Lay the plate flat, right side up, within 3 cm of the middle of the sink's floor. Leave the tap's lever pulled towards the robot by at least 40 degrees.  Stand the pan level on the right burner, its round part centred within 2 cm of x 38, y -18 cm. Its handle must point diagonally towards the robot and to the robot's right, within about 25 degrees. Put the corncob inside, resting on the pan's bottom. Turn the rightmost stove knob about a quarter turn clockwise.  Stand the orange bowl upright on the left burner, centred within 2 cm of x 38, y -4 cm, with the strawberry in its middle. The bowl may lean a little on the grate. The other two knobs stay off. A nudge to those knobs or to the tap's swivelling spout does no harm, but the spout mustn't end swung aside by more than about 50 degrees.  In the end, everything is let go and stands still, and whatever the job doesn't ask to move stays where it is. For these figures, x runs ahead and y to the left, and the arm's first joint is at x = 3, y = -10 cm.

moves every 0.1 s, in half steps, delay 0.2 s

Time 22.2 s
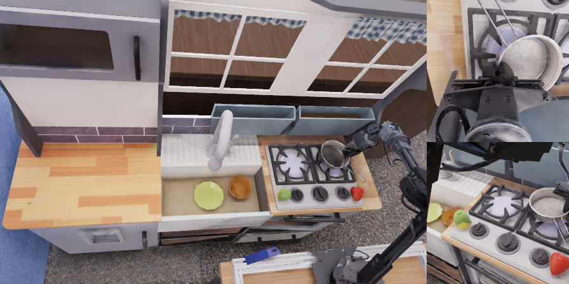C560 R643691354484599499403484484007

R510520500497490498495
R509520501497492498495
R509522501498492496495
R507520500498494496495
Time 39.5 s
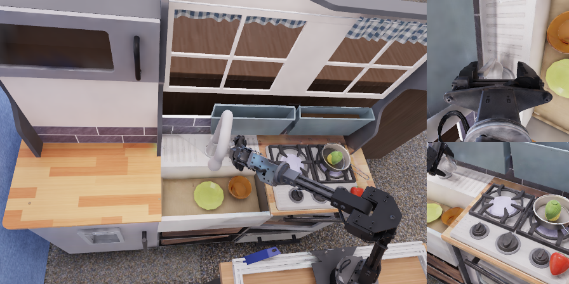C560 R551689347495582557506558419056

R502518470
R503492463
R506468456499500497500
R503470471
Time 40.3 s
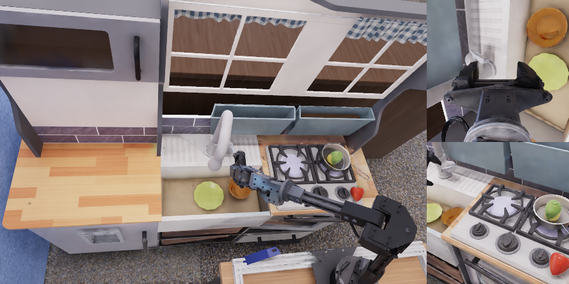C560 R550689336493581558509559419056

R505498496
R505500496
hold
hold
hold
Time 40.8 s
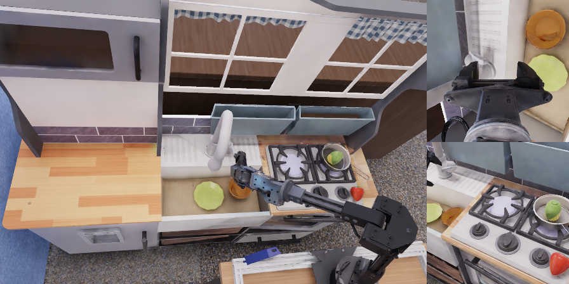C560 R551689336494581558509558419056

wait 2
R505502479496516502472
R507502459492530504472
R500518461492532504484
R494534474493532503500
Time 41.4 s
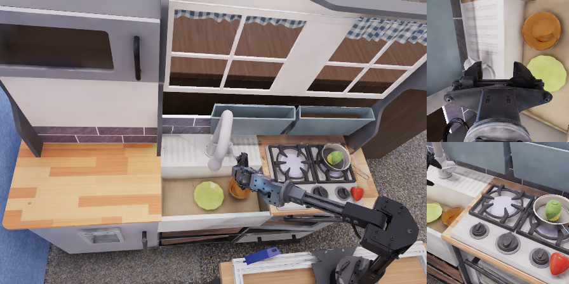C560 R552689334498582557501557418038

R496550485492532502500
R500564490490532500500
R500564493493532500500
R500562493493532500500
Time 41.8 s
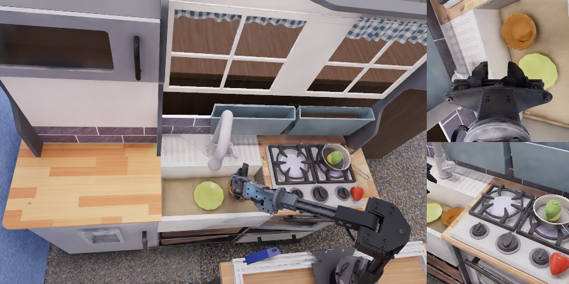C560 R553695329509585552479552418029

R503562495490534500500
R506562499490536500500
R505540503494522501500
R503536499496518499500
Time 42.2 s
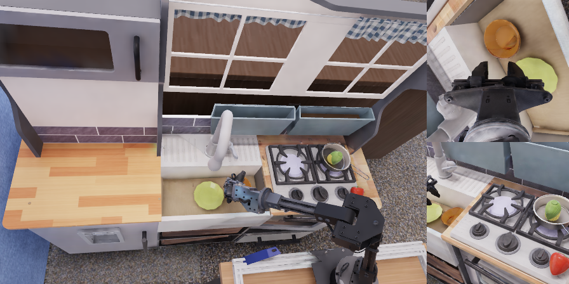C560 R553706327519588544458547423029

R499538497494522501500
R502542497494520501500
R503530499496512499500
R502522501496510499500
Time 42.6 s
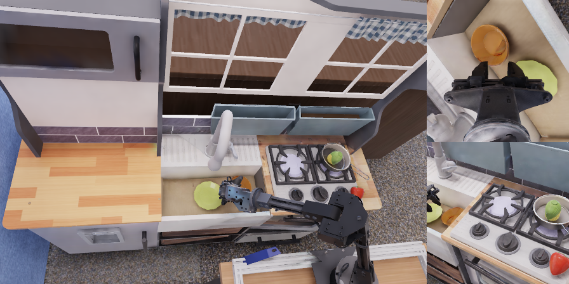C560 R553713326523590538447544428029

R502522501497512501500
R503524499497512501500
R503522499497512501500
R504522501496512499500
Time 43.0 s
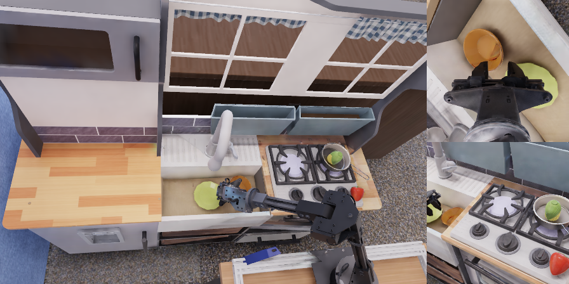C560 R553716326525590534442543431029

R504522501496510499500
R503520502497510501500
R502514501498506499500
R502510501
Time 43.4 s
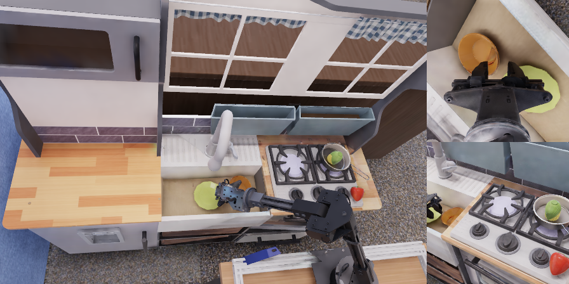C560 R553719325527591531437541434029

R502508501
R502508501
R502508501
R502506501
R502504501
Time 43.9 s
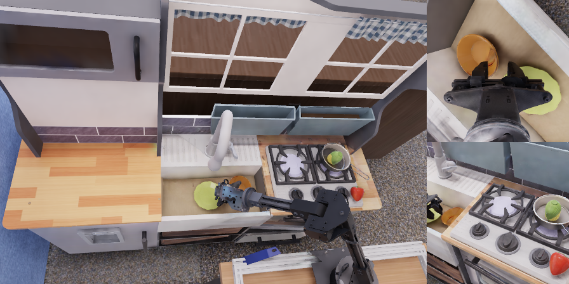C560 R553720326528591531437541435029

hold
hold
hold
hold
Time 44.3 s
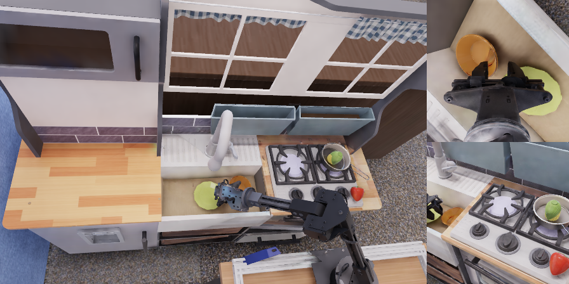C560 R553720326528591530436541435029

R504518508
R510534514502498501500
R511536515
R508528510
R504514508502496501471
R499506504502496501471
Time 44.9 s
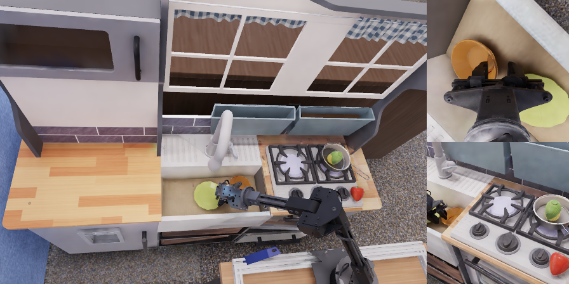C560 R555726327529591528435541436029

R498500503502496501485
R499500502502496501494
R498500503502496501494
R498502503502496501494
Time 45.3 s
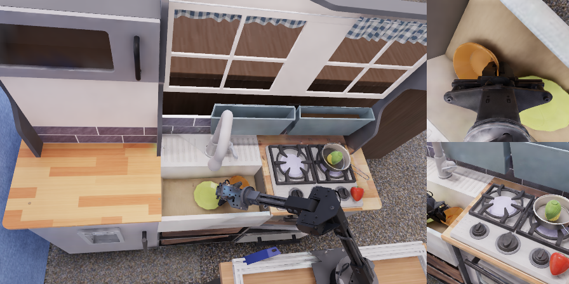C560 R556727328529591528434541436007

R498476489500496500494
R499450477497494498494
R499428477
R496412488
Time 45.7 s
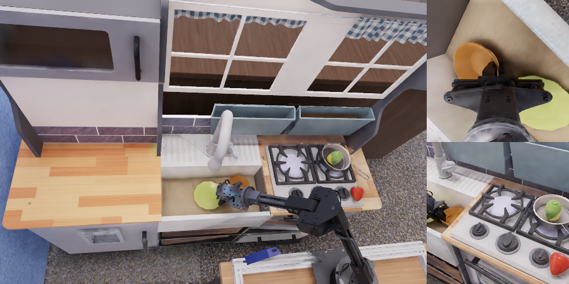C560 R556726327529591529435541436007

R496406488
R496402488
R494398491
R490396493502500504495
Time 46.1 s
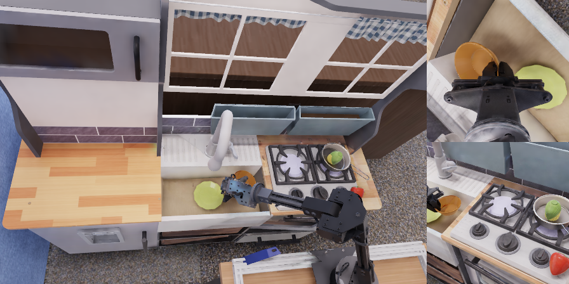C560 R556710326529591529436541435006

R492434494
R493470495
R497492493
R497494493
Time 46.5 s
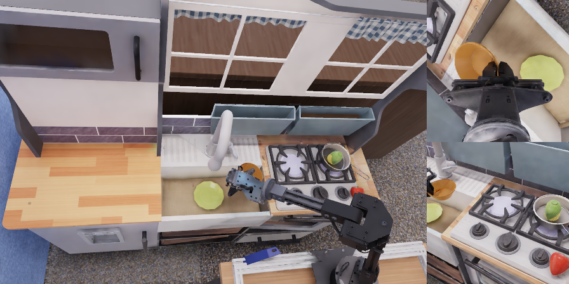C560 R556696326529591531435542436006

R497494493
R499496494
R499496497
hold
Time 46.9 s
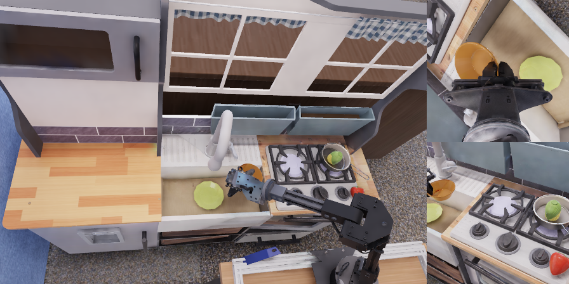C560 R556696325529591530436541436006

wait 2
R525490513
R551480525501500498495
R559476531504500501495
R573486539
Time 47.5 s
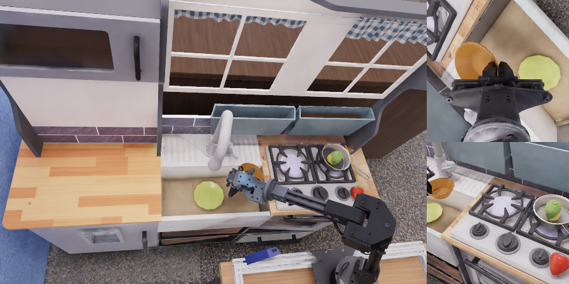C560 R557694325528591530437541434006

R573492539
R564492534506502499495
R564496534506502499495
R567498537
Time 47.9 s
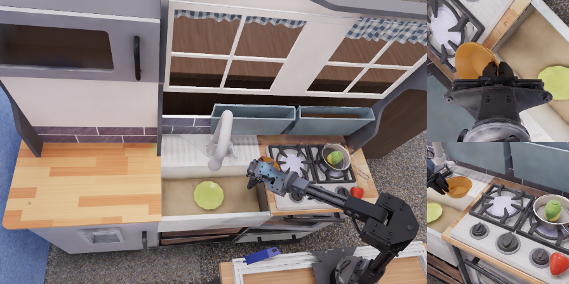C560 R570691330529591529436541435006

R565500533
R565498533506500499495
R560498532507500497495
R557500530
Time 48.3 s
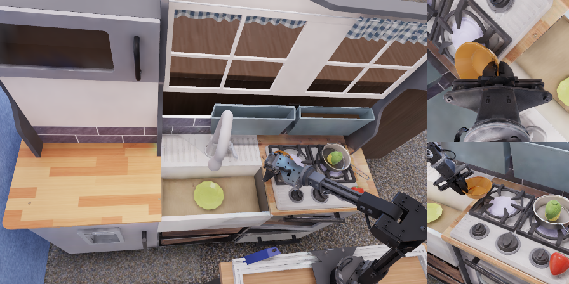C560 R581691336529591530436542436006

R543502522
R533510516
R525516513
R524516512
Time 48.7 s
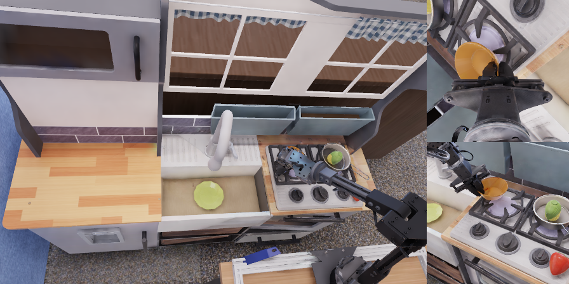C560 R590691340530590532435543437006

R520516509
R519516508499498497495
R518514510
R513518506
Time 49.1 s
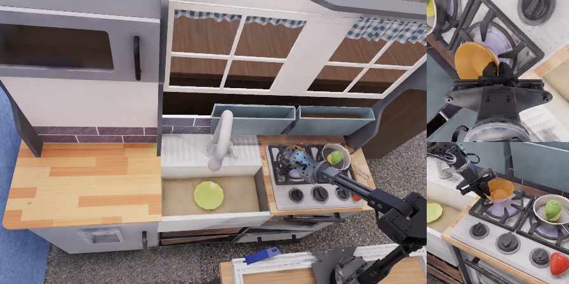C560 R593692342529590533435544438006

R509520504499500497495
R506518502
R506516502
R505512503
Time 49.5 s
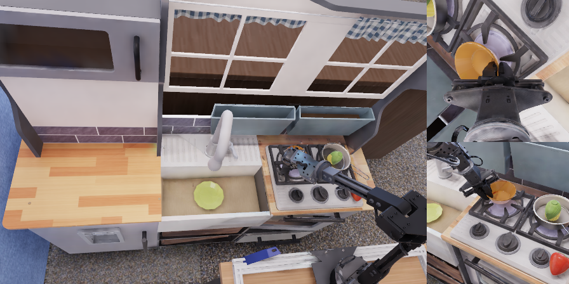C560 R594694342529590533436544437006

R505510503
R505508503
R505506503
R505506503
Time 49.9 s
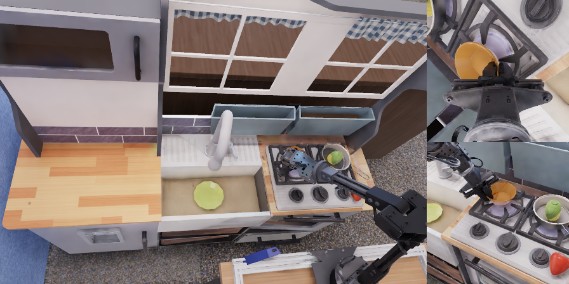C560 R594695342529590532436544437006

R506506502
R503504502
hold
hold
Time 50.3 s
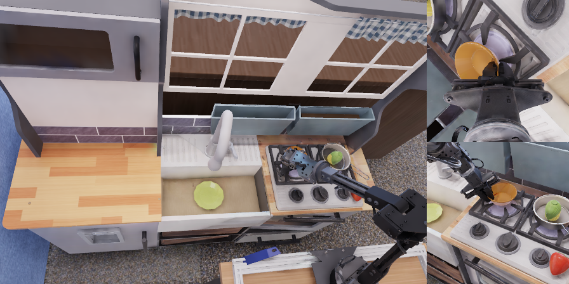C560 R595695343530590533436544437006

hold
R500500500500500500523
R500500500500500500523
R500500500500500500517
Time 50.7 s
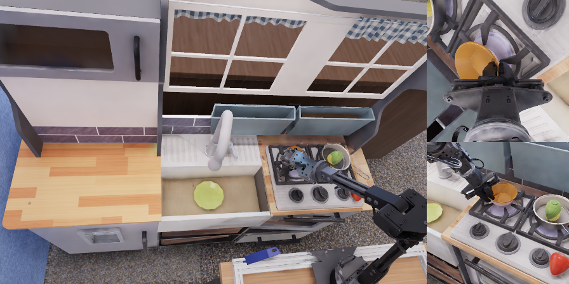C560 R595695343530590533436544437009

hold
hold
hold
hold
